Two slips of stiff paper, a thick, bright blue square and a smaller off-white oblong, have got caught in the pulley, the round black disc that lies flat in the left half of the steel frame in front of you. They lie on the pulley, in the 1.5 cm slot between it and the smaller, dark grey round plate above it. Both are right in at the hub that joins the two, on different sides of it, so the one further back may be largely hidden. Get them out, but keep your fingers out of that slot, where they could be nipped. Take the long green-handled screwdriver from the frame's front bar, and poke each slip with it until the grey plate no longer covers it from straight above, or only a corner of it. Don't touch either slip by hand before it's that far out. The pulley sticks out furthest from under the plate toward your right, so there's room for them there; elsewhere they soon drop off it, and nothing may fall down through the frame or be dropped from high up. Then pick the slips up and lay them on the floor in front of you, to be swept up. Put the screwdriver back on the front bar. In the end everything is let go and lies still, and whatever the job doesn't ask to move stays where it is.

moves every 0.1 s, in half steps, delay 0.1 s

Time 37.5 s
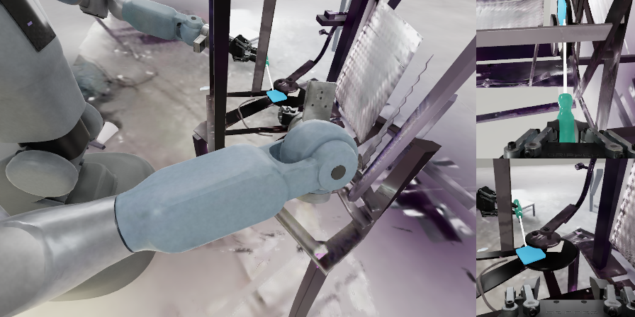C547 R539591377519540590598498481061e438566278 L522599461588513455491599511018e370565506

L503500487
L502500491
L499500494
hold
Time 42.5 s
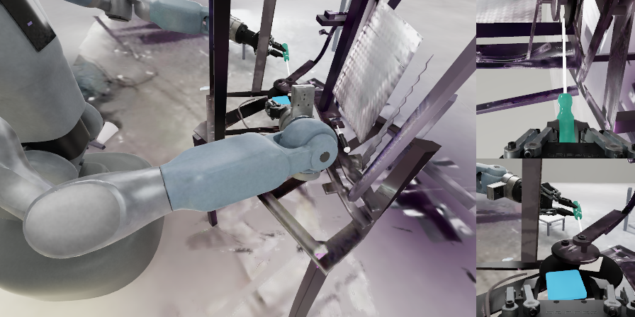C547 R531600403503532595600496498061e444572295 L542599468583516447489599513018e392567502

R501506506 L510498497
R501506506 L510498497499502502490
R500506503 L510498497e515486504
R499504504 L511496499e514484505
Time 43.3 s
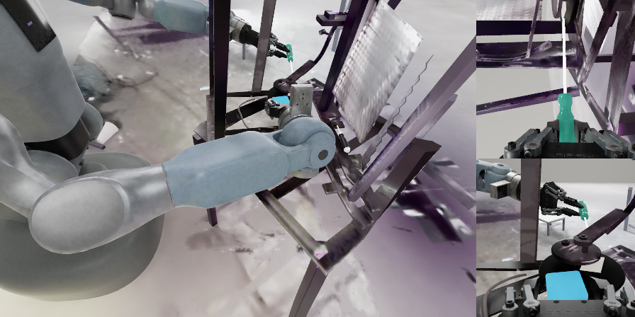C547 R531601406503532595600496498061e444572296 L545599467583517446489599513018e396565502

Le505490504
Le505490504
L502498504
L502496504
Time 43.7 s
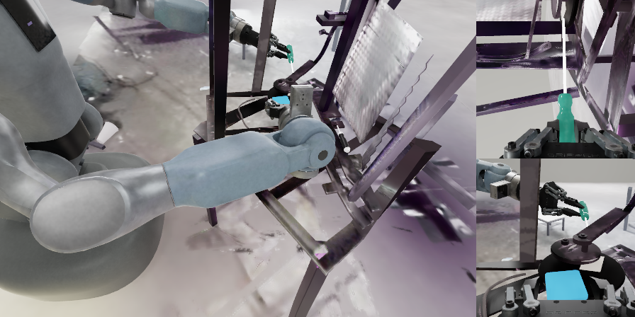C547 R531602406503532595600496498061e444572296 L545599466583517446488598513018e396564502

hold
hold
hold
hold
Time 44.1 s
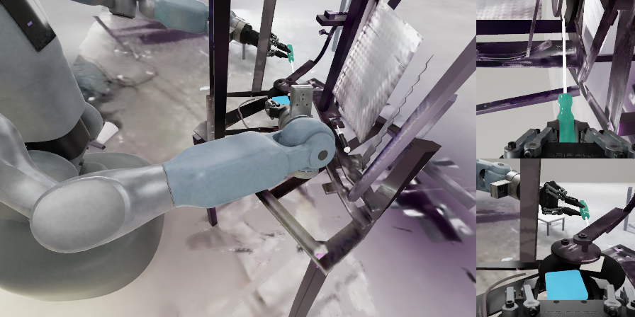C547 R531602406503532595600496498061e445572296 L545599466583517446488598513018e396564502

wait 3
R500502500501496498500
R500502500501492498500
R503502500500490500500
R503502500500490500500
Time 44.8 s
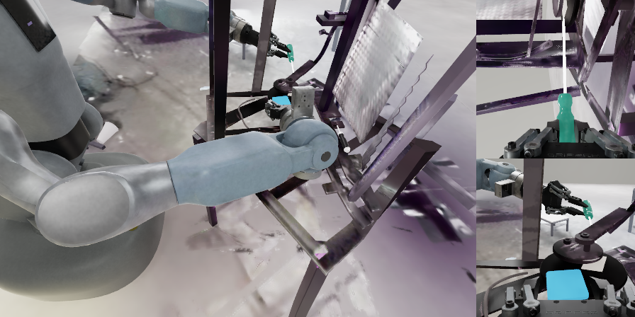C547 R531602406500531595600495502061e446571298 L545599466583517446489599513018e396564502

R503504500
R502506497
R500506500
R499504502
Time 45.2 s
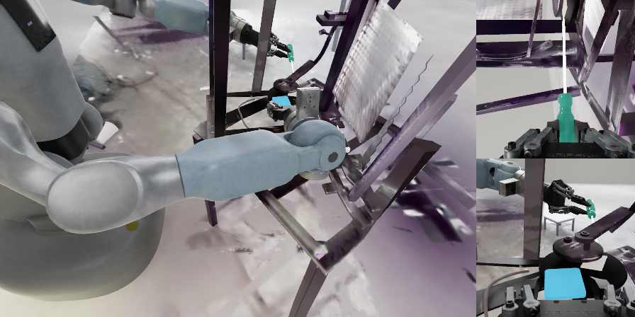C547 R532603406497532595600496504061e448569301 L545599467583517446489599513018e396564502

R497504500e505488494
R498504499e504488491
R501508496
R501506498
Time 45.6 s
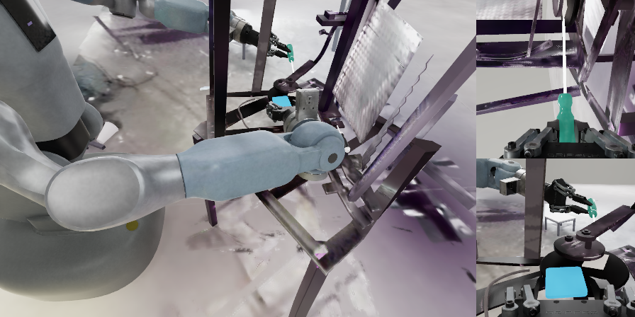C547 R531604406497531595600496505061e448568300 L545599467583517446489599513018e396564502

R500506497
R498508499
R498508499500500500475
R500500500500500500475
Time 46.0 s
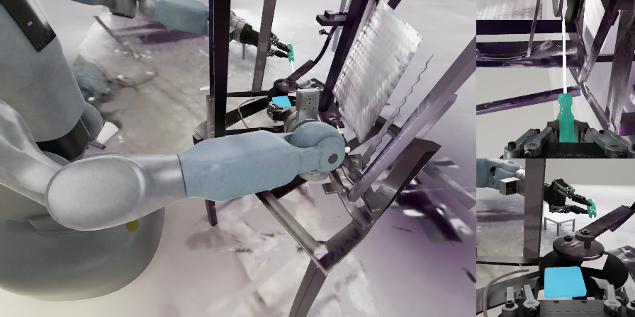C547 R532604406497531595600495504058e449568300 L545599467583517446489599513018e396564502

R500500500500500500483
R500502500500500500492
R498502499500500500492
R498502499500500500492
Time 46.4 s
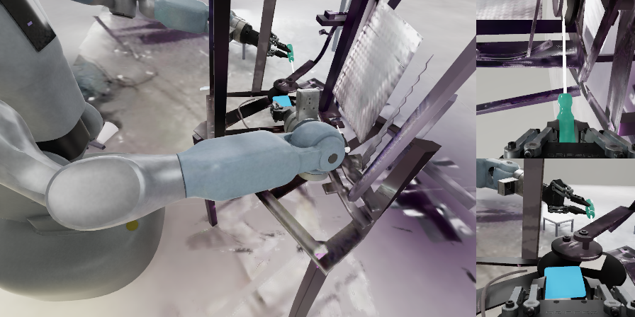C547 R532604406498531595600495504045e449568300 L545599467583517446489599513018e396564502

hold
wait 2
R499496494 L500500497
R500492490 L500502493
R501488488 L497504490
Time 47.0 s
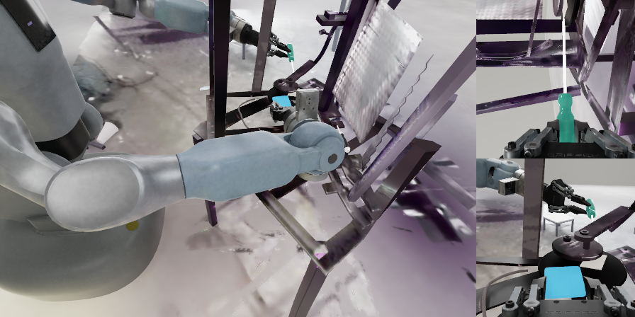C547 R532604406498531595600495504045e448568300 L546598467583516447489599513018e396564502

R500484490 L496506489
R500480490 L497508490
R501480488 L498506493e504486505
R505480484498502499490 L498506493e505484506
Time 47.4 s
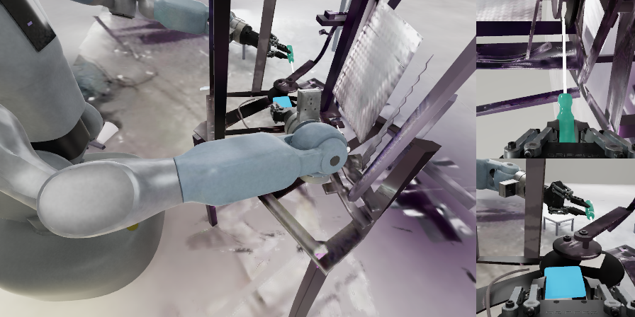C547 R532602403498532595600495504045e448568297 L545599465583516447489599512018e396564502

R507480478497504500490 L498504496
R508478476497506500490e498482470 L499504494
R509480479497506500490e499482472 L499504494
R504484478496502499490 L498504493
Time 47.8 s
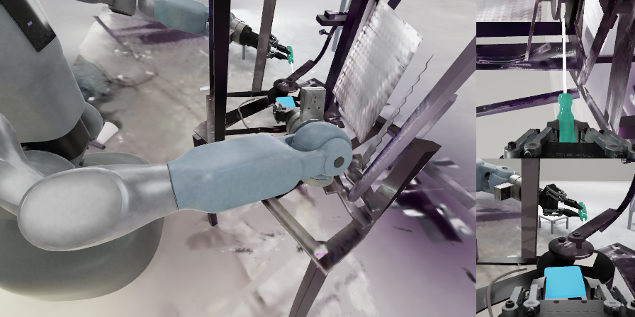C547 R533599398501533594600497500045e447566293 L545600465583516447489599512018e397562503

R506482479496502499490 L496504492
R508482476496504499490 L496504492
R507484478496504499490 L496504492e504486505
R506484479496506499490 L496504489e504484505
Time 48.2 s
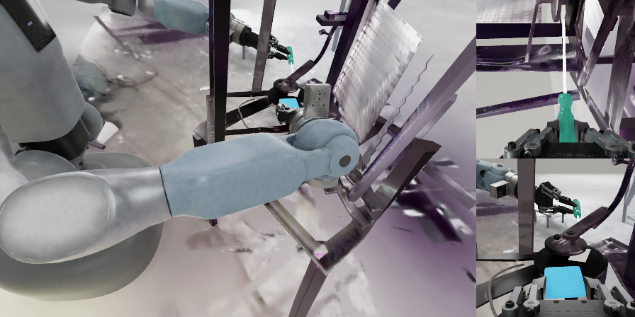C547 R535597393503537593600497498045e446563288 L545600464583516447489599512018e396562503

R507482478497506500490 L497502488
R505482476497504500490 L495504486
R506482479497504500490 L494504488
R506484489 L496504492
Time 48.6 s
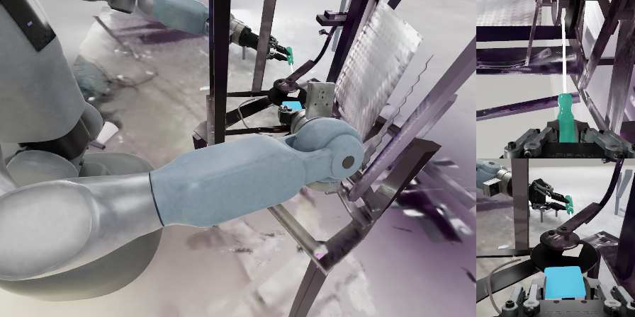C547 R536595387506540591600498494045e445562284 L544599463583516447489599513018e396560504

R504486491498502499490 L496504492
R505486486 L496504492
R508484483498504499490 L497504490
R507486485 L496504492
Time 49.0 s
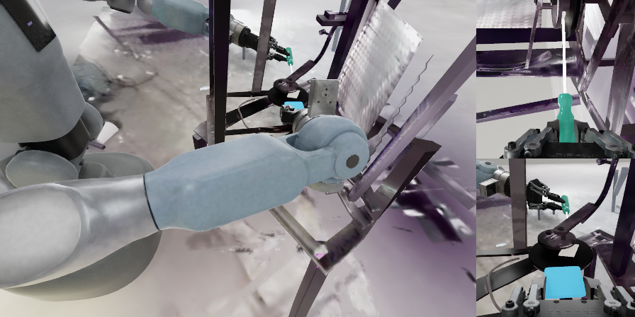C547 R537594384508541591600498492045e444561282 L544599462583516447489599513018e396560504

R504486488498502499490 L496504492e502488504
R503488490 L496504492e504488505
R503488492498502499490 L498502493
R503490492 L496504492
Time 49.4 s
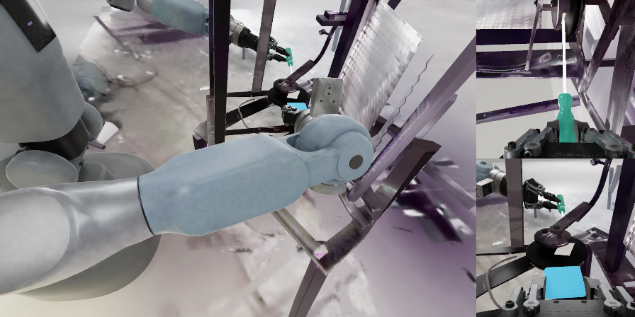C547 R538592381510543590600498490045e444560281 L544600461583516447489599512018e396559505

R503488492498502499490 L498504493
R503488492 L498504493
R505488494 L498502493
R505490494498502499490 L498504493
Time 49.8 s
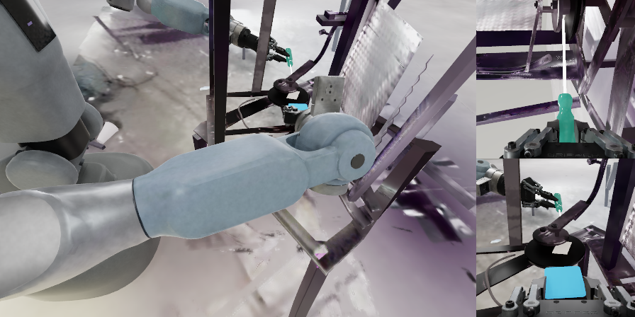C547 R538592380511544589599498489045e443559279 L543599460583516447489599513018e396559505

R504490491 L496504495
R503490492 L496504495
R502490494500502500490 L496504495
R503490492 L498504493
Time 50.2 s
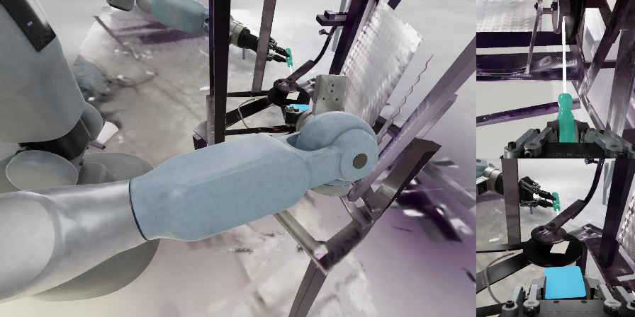C547 R538591378512545589599498488045e443559278 L543599460583516447489599513018e396558505

R503488492498502499490 L496504495e503490502
R505488494 L496504495e505490504
R504488495 L498502493
R502494497 L499502494
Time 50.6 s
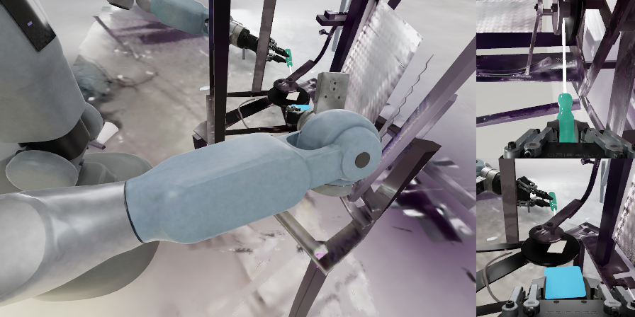C547 R539590376513546588599498487045e443558277 L543600459583516447489599512018e396557505

R501496498 L498504496
R502494501 L498504496
R502494501 L498504496
R502494501 L498502496
hold
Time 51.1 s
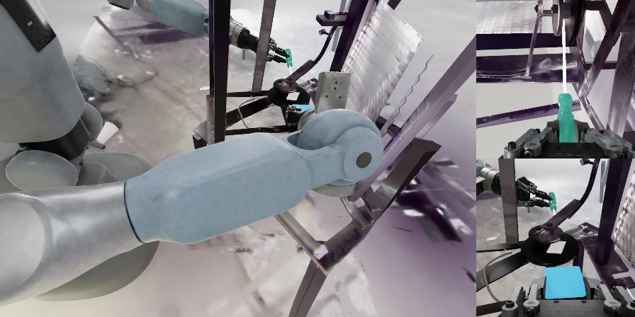C547 R539590376513546588599498487045e443558277 L543599459583516446489599513018e396557505

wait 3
L498500503
L497498508
L494500508
L495504506
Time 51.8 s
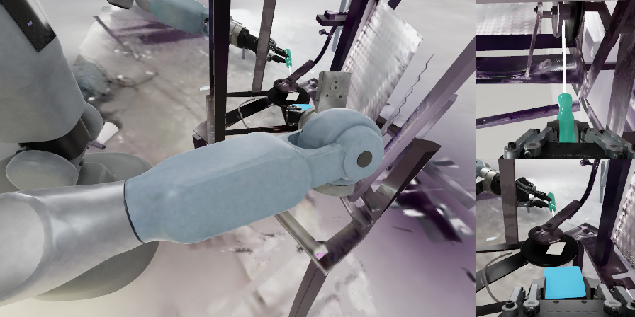C547 R539589376513546588599498487045e443558277 L542600459583516446489599513018e396557506

L496504499
L496502495
L497502488
L498504483
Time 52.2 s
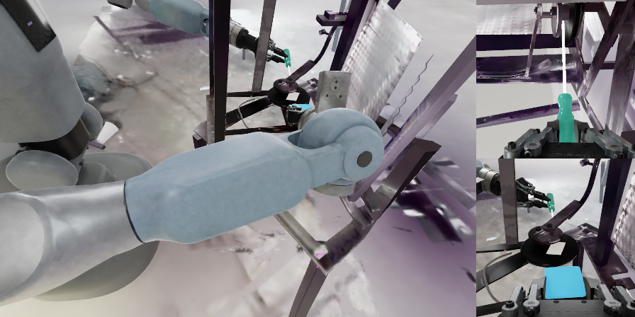C547 R539589376513545588599498487045e443558277 L542600459583516447489599513018e395557506

L497502488
L497502488
L498502486
L497500488
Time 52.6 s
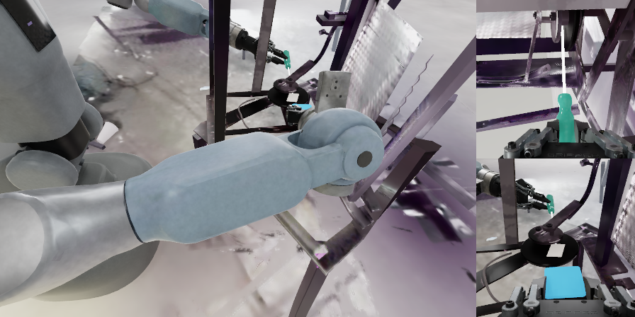C547 R539589376513545588599498487045e443558277 L541600457583516447489599513019e395557506

L497500488
L499500489
L499500489
L499500492
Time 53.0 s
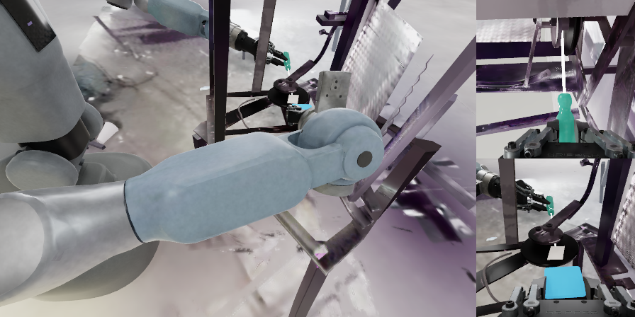C547 R539589376513545588599498487045e443558277 L541600455583516447489599513019e395557506

L499500492
L500500490
L499500489
L499500489
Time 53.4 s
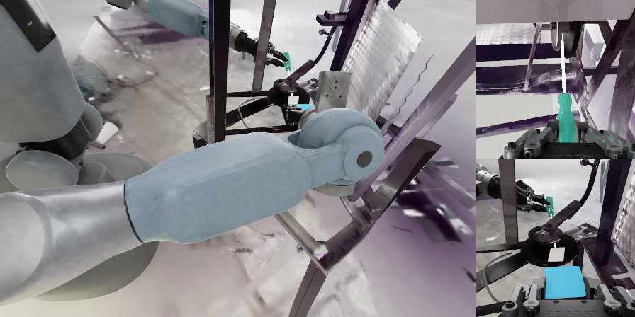C547 R539589376513545588599498487045e443558277 L541600453583517447489599513019e394557506

L499500489
L499500489
L498500486
L499500489
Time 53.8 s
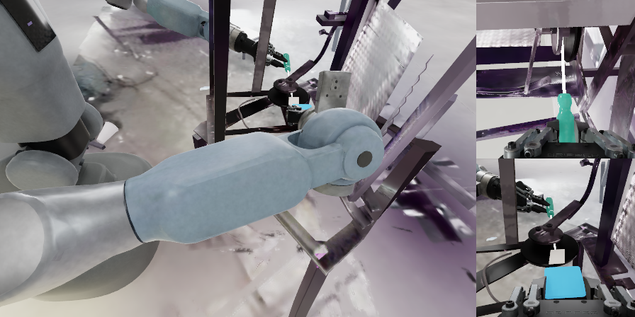C547 R539589376513545588599498487045e443558277 L540600452583517447489599513019e394557506

L499500492
L501500496
hold
hold
hold
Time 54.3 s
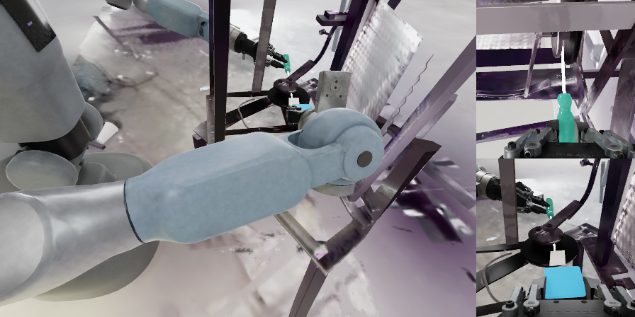C547 R539589376513545588599498487045e443558277 L540600451583517447489599513019e394557506

hold
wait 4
R493504490 L501498508
R486506482503502500490 L502496514
R482510474 L504496518
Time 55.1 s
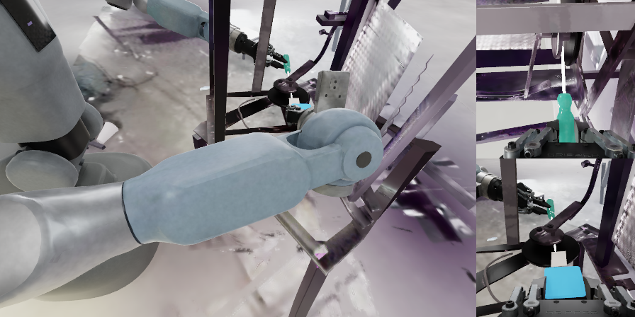C547 R538589375513545588599497487045e442558276 L540600451583517446488599513019e395557506

R481512475502502501490 L504494521
R483508477503502500490 L505492524
R484510475 L505492524
R483510477503502500490 L505490524
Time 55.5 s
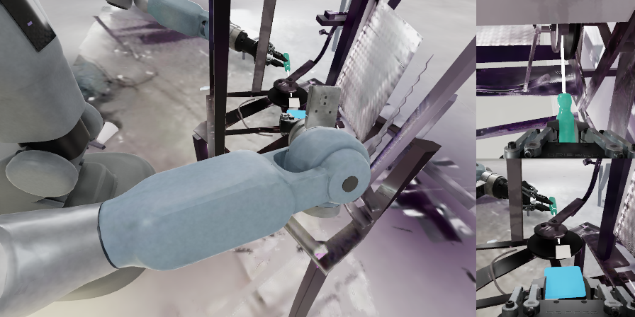C547 R535590370514543589599498485045e437559271 L540600453582517446488598513019e395557506

R488506486 L503490515
R489510484 L503490522
R488506483503502500490 L504490528
R487508477 L506492538
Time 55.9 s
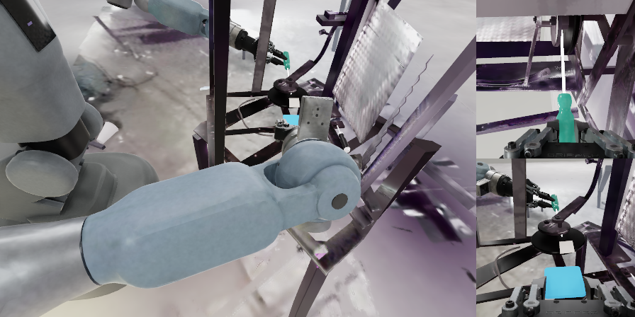C547 R532591367515541590599498484045e434560268 L541600457582517446488598513019e395557506

R484512478503502500490 L505490536
R485508481 L505490536
R484512478 L505490536
R486508479503502500490 L505490536
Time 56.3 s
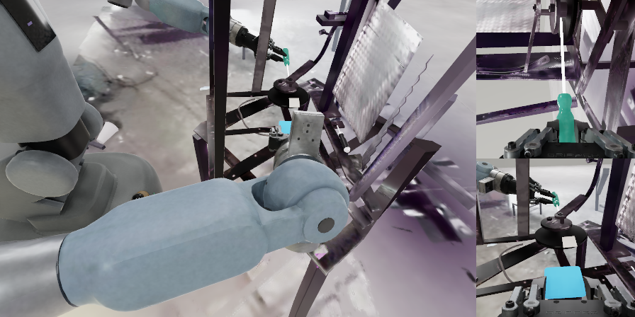C547 R530593362516540590599498483045e429561265 L541600463582517446488598513019e395556506

R486508479 L505490536
R489508484 L504490528
R491506486503502500490 L498490526
R486508482 L491488526500496500490
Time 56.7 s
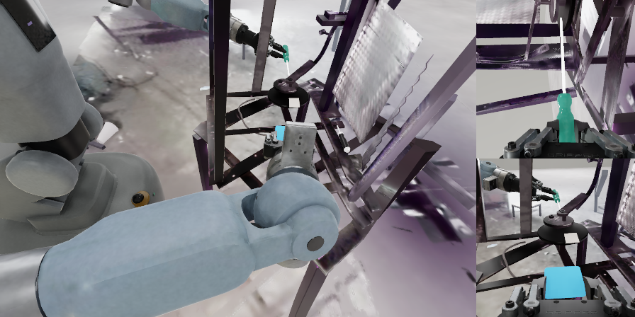C547 R527593359517538591598497482045e426562262 L541599468582517446488598513019e395555506

R485512476 L488488531
R486508479503502500490 L487488527498496499490
R483508479 L488490526498494499490
R484512478502502501490 L488492529500494500490
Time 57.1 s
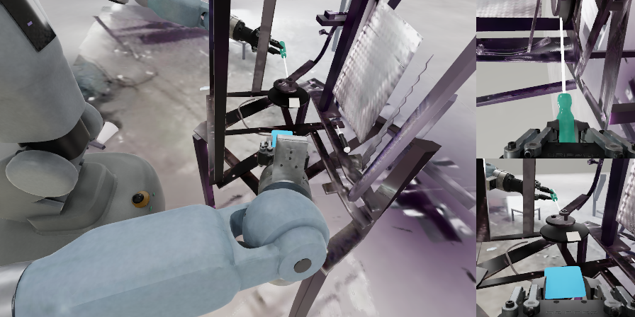C547 R524594355518536592598497481045e422562259 L539598474584517449487598512019e392553508

R486508479 L488490526500496500490
R484510478503502500490 L487488527500494500490
R489508484 L491490518
R489510484 L486492512
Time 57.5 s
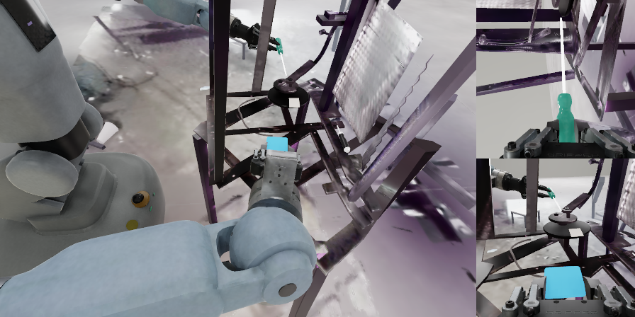C547 R522595351519534592598498480045e418562257 L537597479586518452486598512019e388551510

R487508485503502500490 L480492513500498500490
R483510479e474508491 L475490519499496502490
R483512479 L476490515499496502490
R483510479502502501490 L476492515499496502490
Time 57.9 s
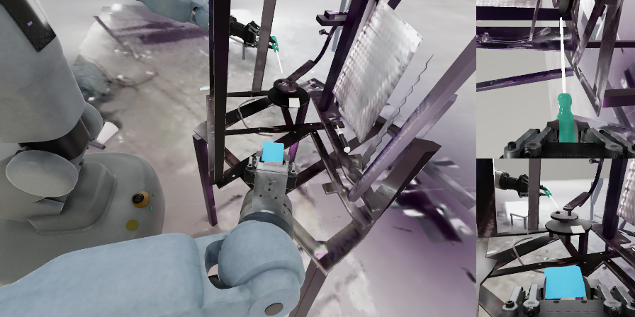C547 R519597348520533592598498480045e414562255 L532597482587519454485598512019e384548511

R483510479503502500490 L476492515
R483512479 L475492516500496500490
R483510479503502500490 L475492516502496501490
R490506487 L482494507
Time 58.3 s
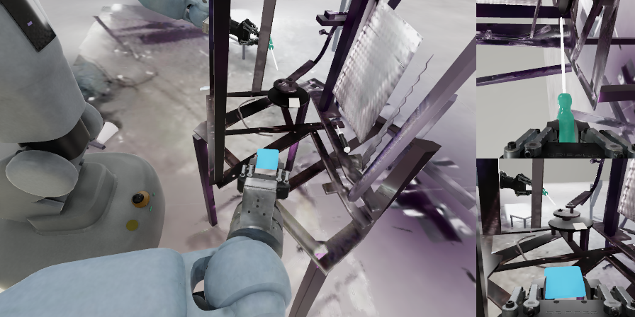C547 R516598344521531593598497479045e410562253 L528596485588520456484598511019e380544513

R490512487 L484494501499498502490
R487510485 L476494499
R483512479502502501490 L470496500500500503490
R482510481 L470496500499500504490
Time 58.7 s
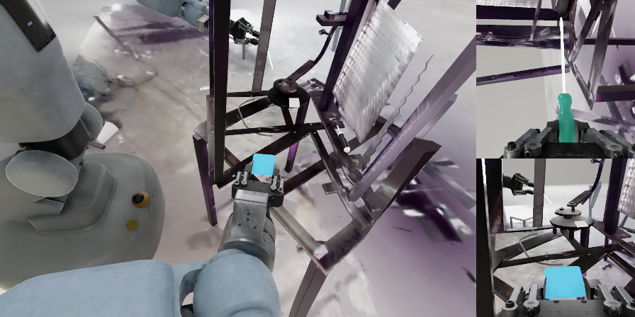C547 R513599341522530593598498478045e407562251 L523595486588521457482598511019e376540514

R481514483 L471496498
R482512484503502500490 L470498500500500503490
R483512482 L470498497
R482514481 L471494498500500503490
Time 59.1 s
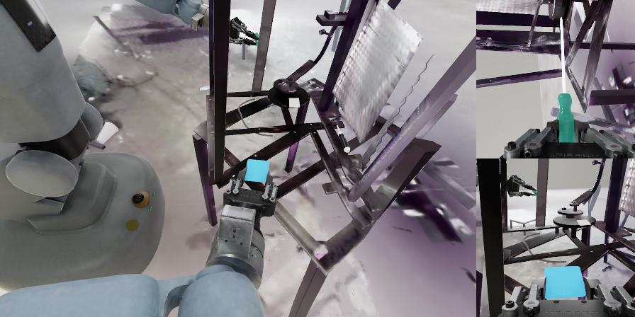C547 R510601338523528593597498477045e404561249 L517595485587523457480597511019e372535515

R488508486 L480496497
R487510487 L480496500499500502490
R483510487503500500490 L476496499498500503490
R481514483 L470496500
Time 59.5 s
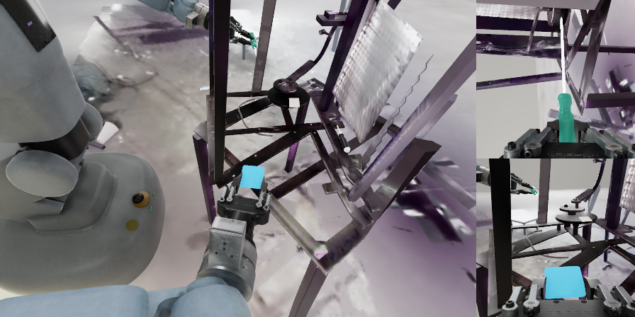C547 R507602335523527594597498477045e401560248 L512595485587525457478597510019e369531516

R481516483 L470496497500502503490
R482512481 L470498497499500504490
R481512483502502501490 L471494498
R479514484 L470496497500500503490
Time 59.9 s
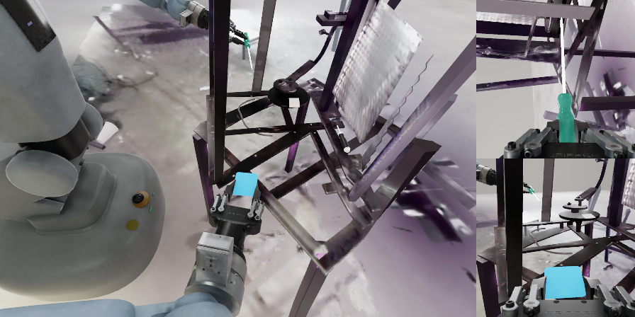C547 R504604332523526594597498477045e398558246 L506595485586527456475596510019e366526516

R479516484 L470498497
R489508489 L481496498500500503490
R489510489501500498490e486504499 L480498497
R483512487e484504498 L474494498499500502490
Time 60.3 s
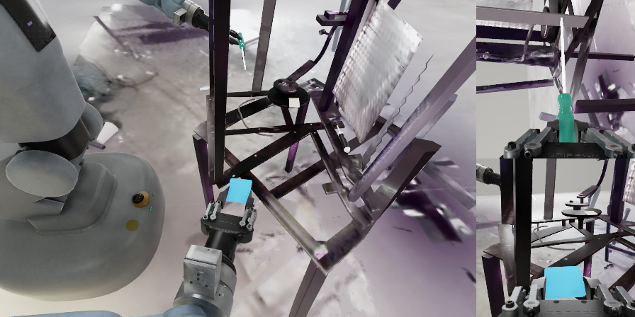C547 R500606329524525594597498476045e395557245 L501595485585529457473596511019e363521516

R479518484502502501490 L470496500499500504490
R481514483 L471496498
R482514484 L471496495500500503490
R481514485502500501490 L470498497499500504490
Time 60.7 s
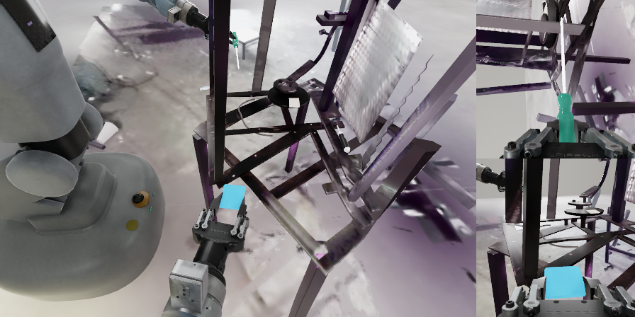C547 R497608327524524594597498476045e392557244 L495594485585531456471595510019e361516515

R481514485 L471496498
R481518483502502501490 L471496498499500502490
R488512486 L480498497
R489516489 L480496497500500503490
